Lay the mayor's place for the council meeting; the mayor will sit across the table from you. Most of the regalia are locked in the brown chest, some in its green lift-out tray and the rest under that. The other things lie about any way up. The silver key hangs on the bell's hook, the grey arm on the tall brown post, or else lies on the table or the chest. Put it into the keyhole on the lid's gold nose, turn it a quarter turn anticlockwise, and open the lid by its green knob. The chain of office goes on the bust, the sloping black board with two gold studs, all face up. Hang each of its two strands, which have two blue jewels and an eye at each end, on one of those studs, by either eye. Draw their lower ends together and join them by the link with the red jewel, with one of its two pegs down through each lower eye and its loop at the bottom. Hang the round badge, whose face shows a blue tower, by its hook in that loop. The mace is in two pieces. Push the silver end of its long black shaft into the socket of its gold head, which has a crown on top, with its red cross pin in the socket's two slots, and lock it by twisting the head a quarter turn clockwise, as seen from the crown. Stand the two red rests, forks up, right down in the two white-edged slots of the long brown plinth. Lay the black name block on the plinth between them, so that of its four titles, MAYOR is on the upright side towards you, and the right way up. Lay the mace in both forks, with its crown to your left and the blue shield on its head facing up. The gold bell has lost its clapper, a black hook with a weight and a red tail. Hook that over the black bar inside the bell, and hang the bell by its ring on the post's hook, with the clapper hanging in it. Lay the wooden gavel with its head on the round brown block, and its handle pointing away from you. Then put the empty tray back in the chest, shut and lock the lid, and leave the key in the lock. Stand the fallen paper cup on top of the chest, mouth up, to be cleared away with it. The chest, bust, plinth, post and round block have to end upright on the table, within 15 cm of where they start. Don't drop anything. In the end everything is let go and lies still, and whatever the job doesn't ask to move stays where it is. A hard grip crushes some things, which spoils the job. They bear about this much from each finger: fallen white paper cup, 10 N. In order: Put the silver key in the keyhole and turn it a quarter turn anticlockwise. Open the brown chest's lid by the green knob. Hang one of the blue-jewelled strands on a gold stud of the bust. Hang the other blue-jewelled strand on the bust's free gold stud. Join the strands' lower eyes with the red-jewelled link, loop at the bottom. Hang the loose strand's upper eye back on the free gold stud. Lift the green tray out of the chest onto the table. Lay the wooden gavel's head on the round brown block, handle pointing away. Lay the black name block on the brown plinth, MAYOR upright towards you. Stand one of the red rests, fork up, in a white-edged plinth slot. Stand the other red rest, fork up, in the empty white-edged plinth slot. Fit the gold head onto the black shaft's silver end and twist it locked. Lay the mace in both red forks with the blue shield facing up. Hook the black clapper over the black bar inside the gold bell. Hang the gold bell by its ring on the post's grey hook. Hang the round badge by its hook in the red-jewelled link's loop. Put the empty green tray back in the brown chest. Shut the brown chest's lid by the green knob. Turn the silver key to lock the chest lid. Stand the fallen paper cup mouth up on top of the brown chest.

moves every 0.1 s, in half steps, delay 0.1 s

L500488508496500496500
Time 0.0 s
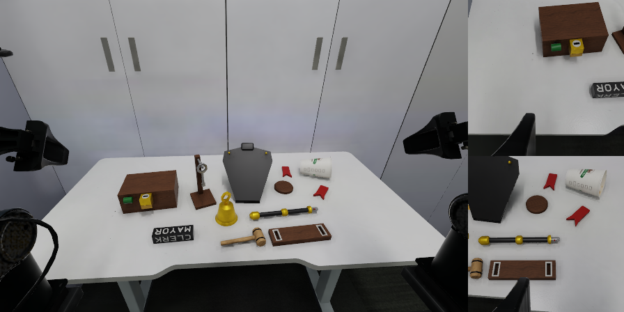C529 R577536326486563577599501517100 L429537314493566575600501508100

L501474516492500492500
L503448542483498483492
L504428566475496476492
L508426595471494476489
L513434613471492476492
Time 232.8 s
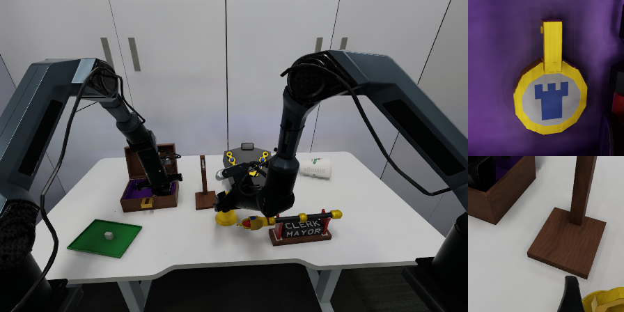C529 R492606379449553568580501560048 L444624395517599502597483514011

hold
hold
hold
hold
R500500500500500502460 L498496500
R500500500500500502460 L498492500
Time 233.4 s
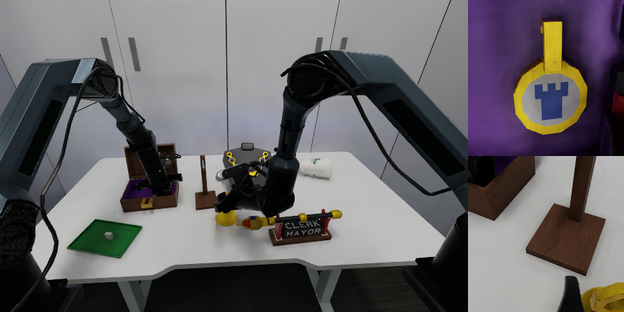C529 R493606379449554568580500560040 L444624395517599502597483514011

R500500500500500502467 L494480500
R500500500500502502469 L492468500
R500500500500502502469 L492450500
R500498500500500502469 L490436501
R500482500 L490426499
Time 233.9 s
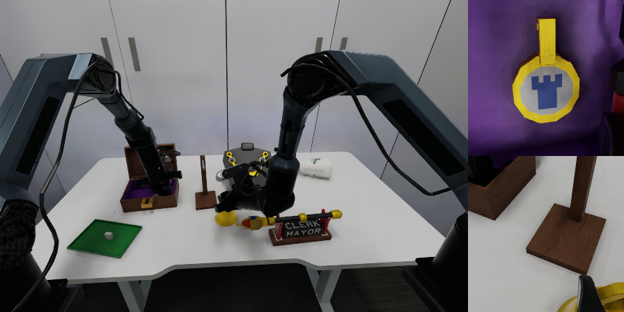C529 R493606379449553568580500560032 L444620395517598502597482514011

R498464498 L490424499
R498450498 L490446497
R496436500 L490468497
R496446504 L490486497
R498464504 L492490498
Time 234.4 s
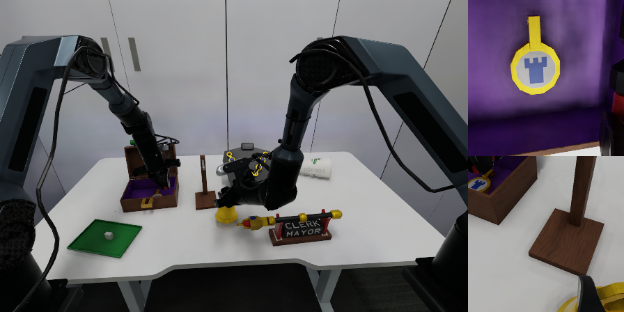C529 R493601379449554567580501560032 L444610395518598503597482513011

R498478504 L492490500
R498482502 L492490500
R498482504 L494492500
R498480504 L496494502
R496484504 L498496502
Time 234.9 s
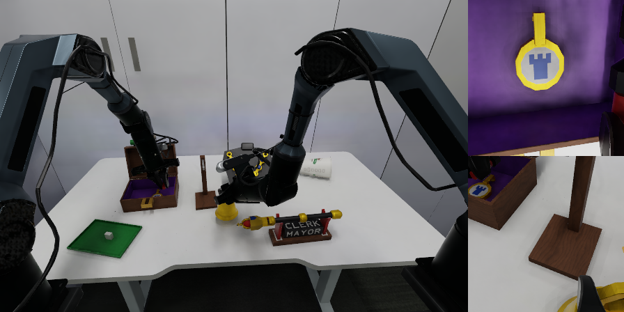C529 R493599379449554567580501560032 L443609395517599502598483514011

R498490502
hold
hold
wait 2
R506480502502502502490 L498480508512504505490
R514460507504504506490 L495458518521510509490
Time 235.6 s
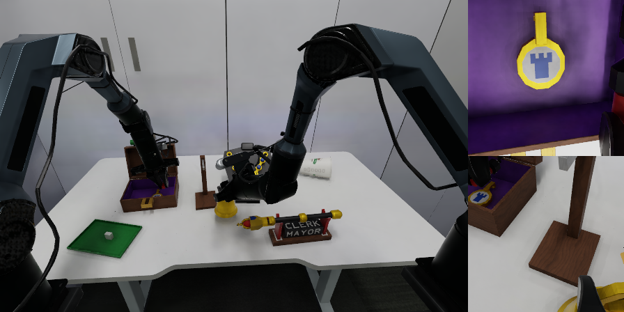C529 R493597379449553567580501560032 L443609395517599502598483513011

R532416508507506512490 L494416540547524521490
R545380511511510521490 L496382564568536530490
R562358510513512525490 L521368583586552533490
R566352508514512529490 L542370595592562534490
R574358498514512529490 L585396587591574527490
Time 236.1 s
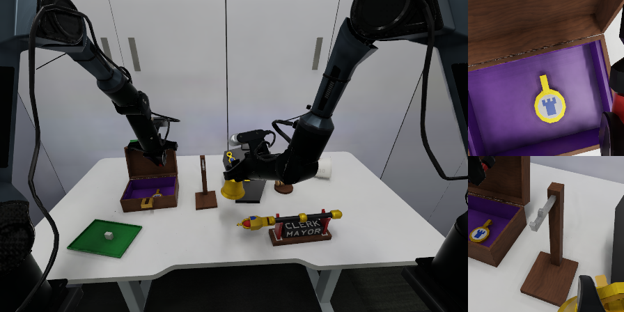C529 R500581379448547572582504557032 L441592403506595531600496493011

R581364489516510529490 L620418577587582521490
R590372477516510529490 L651444547575586513490
R594376472516510531490 L669458520566588504490
R599386460518510531490 L675482484552584495490
R603394452520510531490 L673500458541582490490
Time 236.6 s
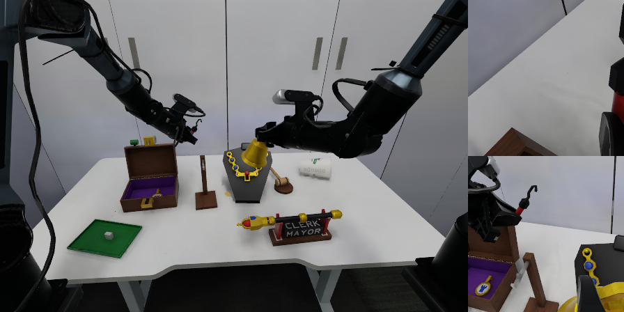C529 R518552376447530580585515551032 L462575417525565571580527447011

R568430468515506523490 L664512432531578486490
R531464488509502513490 L657518415525578483490
R504484500504500506490 L647522395517574479490
R498490502 L637526382513572477490
R498492502 L620526365508572472490
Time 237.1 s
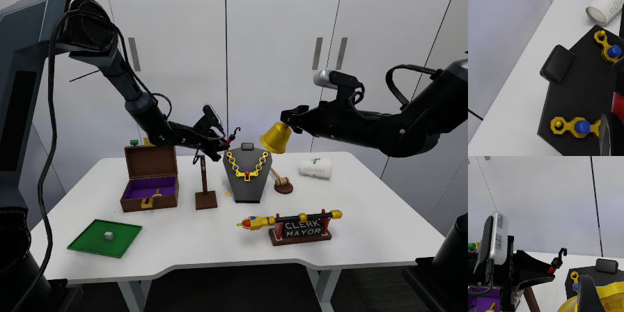C529 R531540370448517584585522548032 L497576403570544556543537417011

R498494502 L609524354504570470490
R498494502 L581492387499548478490
R498494502 L561462424499528486490
R498496502 L534464462498512492490
R500496502 L519474483498504494490
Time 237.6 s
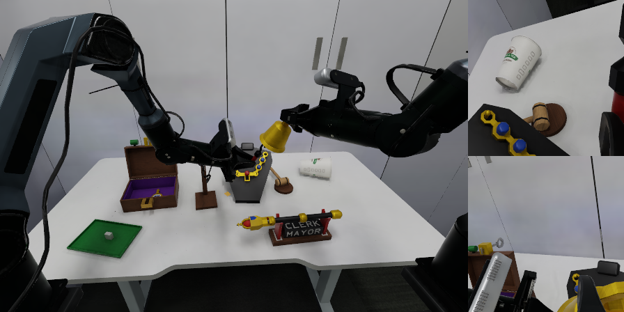C529 R531539370448516584585522548032 L514576382590533528516535408011

L509492490
L507498490
L505498490
L505498490
L504496494
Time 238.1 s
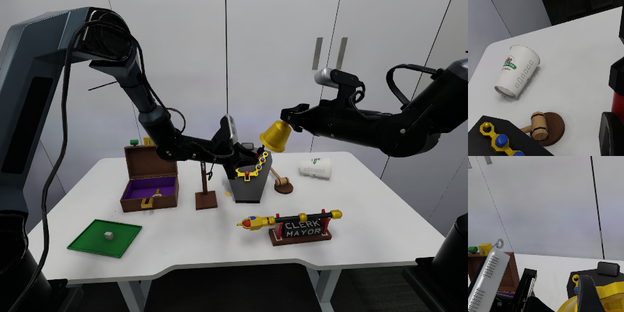C529 R531539370448516584585522548032 L515575382590532528516534407011

L504496496
L502494498
L502496500
hold
hold
